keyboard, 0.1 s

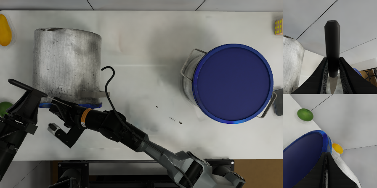R -256 830 -112, -86 50 13, -34 -75 57, 0. L -240 625 -51, 39 35 85, 67 -74 0, 17. Camera 1097, 2 100 -8, 100 -2 0

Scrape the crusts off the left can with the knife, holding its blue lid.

L> a14 f13 w22 i1 j2 x17
